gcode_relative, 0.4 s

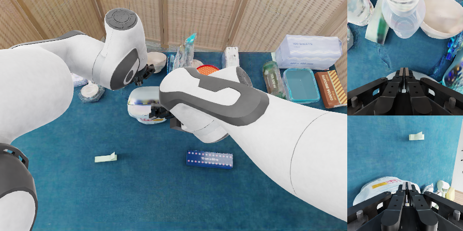R 497 92 150, -3 66 -75, -10 75 66, 2. L 631 168 119, 9 3 -100, 40 -92 0, 1. Camera 237 9 835, 36 3 -93, 10 -99 1

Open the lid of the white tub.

T1 G91 G1 X4.6 Y11.5 Z-4.7 A0.0 B1.7 C-1.7 S0.0
T2 G91 G1 X-0.5 Y-0.4 Z-7.5 A0.0 B0.0 C0.0 S0.0
